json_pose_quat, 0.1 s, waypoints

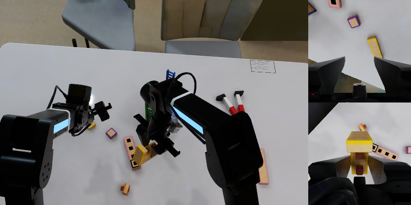R 323 -14 190, -29 25 -92, 77 64 -7, 31. L 463 174 142, 43 -7 -90, -31 93 -22, 58. Camera 6 -11 1023, 50 -2 -86, -4 -100 1
{"right": {"position": [0.323, -0.014, 0.190], "rotation": [0.188, -0.424, -0.884, -0.052], "gripper": 0.031}, "left": {"position": [0.463, 0.174, 0.142], "rotation": [0.208, -0.178, 0.959, -0.074], "gripper": 0.058}}

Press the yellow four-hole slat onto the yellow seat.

{"right": {"position": [0.322, -0.014, 0.190], "rotation": [0.189, -0.422, -0.885, -0.052], "gripper": 0.000}, "left": {"position": [0.497, 0.206, 0.103], "rotation": [0.146, -0.296, 0.944, 0.000], "gripper": 0.059}}
